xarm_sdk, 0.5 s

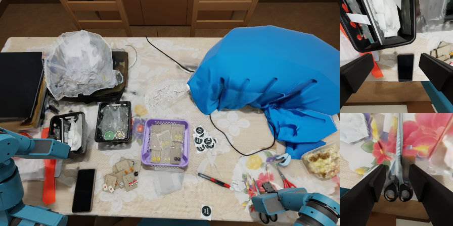R 346 -337 24, 0 0 -100, 26 -97 0, 36. L 467 414 141, 1 0 -100, 1 -100 0, 72. Camera 369 -3 766, 40 4 -92, 3 -100 -3
right.set_servo_cartesian([345.8, -336.9, 24.2, -179.7, 0.1, 14.8])
right.set_gripper_position(427)
left.set_servo_cartesian([466.9, 413.9, 140.5, 179.9, -0.5, 0.7])
left.set_gripper_position(850)

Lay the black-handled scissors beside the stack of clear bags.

right.set_servo_cartesian([344.2, -338.6, 13.9, -179.9, 0.3, 14.9])
right.set_gripper_position(0)
left.set_servo_cartesian([466.9, 414.0, 140.4, 179.9, -0.4, 0.8])
